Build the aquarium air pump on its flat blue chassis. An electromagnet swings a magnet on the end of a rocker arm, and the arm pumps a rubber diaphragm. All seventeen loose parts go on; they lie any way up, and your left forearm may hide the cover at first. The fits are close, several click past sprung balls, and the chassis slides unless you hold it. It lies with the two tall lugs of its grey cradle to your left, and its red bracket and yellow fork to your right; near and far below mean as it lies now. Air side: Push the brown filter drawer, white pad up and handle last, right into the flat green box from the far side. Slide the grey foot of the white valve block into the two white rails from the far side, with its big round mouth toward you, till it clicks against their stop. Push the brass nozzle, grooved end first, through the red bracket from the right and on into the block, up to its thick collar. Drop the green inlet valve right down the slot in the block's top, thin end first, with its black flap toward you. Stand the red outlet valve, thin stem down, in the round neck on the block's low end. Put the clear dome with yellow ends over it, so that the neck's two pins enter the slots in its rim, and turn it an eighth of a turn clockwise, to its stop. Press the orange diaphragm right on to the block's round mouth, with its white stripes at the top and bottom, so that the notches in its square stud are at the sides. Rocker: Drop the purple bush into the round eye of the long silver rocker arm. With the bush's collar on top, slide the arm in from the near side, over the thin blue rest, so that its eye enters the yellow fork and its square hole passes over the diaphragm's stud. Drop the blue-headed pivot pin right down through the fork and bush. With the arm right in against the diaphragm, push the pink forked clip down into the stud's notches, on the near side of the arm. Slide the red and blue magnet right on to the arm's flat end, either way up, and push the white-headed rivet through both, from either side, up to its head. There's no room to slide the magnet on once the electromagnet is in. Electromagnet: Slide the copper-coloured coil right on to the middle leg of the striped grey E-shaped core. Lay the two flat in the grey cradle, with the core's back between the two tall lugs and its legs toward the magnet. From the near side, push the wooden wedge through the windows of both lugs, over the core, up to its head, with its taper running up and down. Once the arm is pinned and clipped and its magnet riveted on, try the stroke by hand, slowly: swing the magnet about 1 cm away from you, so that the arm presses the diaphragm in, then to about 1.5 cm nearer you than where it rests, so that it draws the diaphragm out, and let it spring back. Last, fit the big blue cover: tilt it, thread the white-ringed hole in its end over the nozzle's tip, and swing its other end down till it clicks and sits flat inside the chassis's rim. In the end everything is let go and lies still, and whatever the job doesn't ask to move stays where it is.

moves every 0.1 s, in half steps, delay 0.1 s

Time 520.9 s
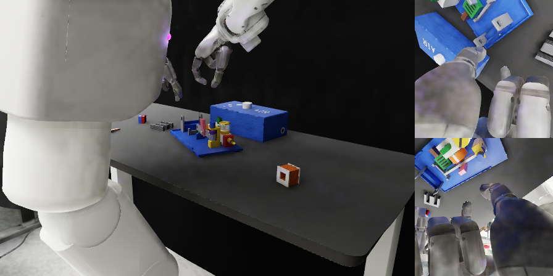C518 R501542493505598517564510423028e539442416 L473561544537588471473540587037e411444539

L491498504500494503500e500496497
hold
hold
hold
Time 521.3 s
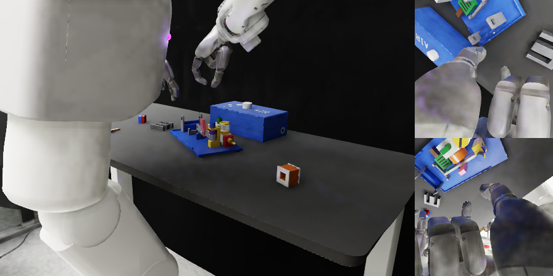C518 R501542493505598517564510423028e539442416 L470561545536589472468540586037e411443539

hold
L496504505501498502500e504500499
L484514516502488506500e510504498
L467526530501476512500e518508497
L452534543502468516500e525512494
L442538550504462519500e531514493
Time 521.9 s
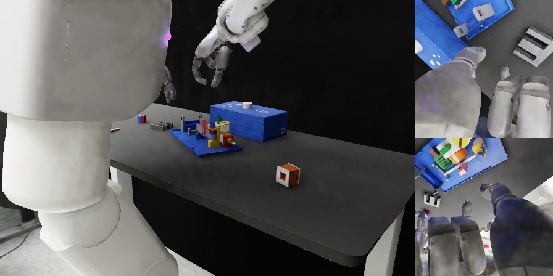C518 R501542493505598517564510423028e539442416 L464566552533592479451535580037e415445538

L435538550506456523500e536518492
L431534551508452521500e539520490
L431528551509452520500e540520487
L437520546511452519500e537522486
